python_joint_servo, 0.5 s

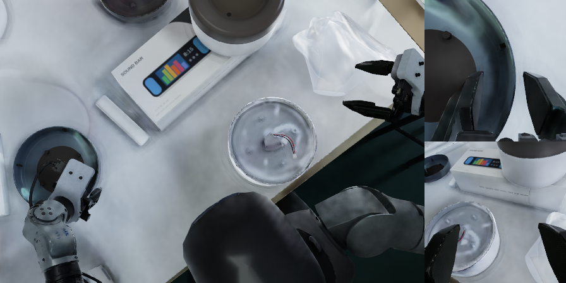R joints 40 -46 -61 -15 54 26 75, 148 -303 228, 72 54 -43, 51 -84 -19, 67. L joints -40 57 -31 13 -13 32 -56, 299 185 32, 22 -45 -87, -89 -46 1, 36. Camera 109 17 987, 13 -9 -99, -57 -82 0
right.servo_j([0.695, -0.807, -1.065, -0.267, 0.941, 0.459, 1.303])
right.gripper.move(0.067)
left.servo_j([-0.706, 0.989, -0.546, 0.231, -0.234, 0.554, -0.982])
left.gripper.move(0.036)

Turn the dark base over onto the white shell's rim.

right.gripper.move(0.066)
left.servo_j([-0.693, 0.989, -0.544, 0.181, -0.242, 0.587, -0.964])
left.gripper.move(0.000)
